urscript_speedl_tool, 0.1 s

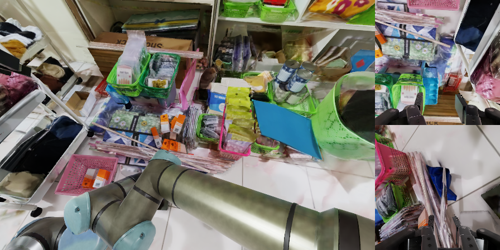R -108 614 147, 44 77 46, -53 64 -56, 28. L -439 249 315, 3 88 47, -100 0 8, 49. Camera 757, -2 86 51, 100 2 0

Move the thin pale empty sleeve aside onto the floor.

speedl(in_tool([-0.010, 0.006, -0.005, -0.03, 0.01, 0.03]), a=5) # right
rq_move(174) # right
speedl(in_tool([0.000, 0.000, 0.000, 0.00, 0.00, 0.00]), a=5) # left
rq_move(111) # left
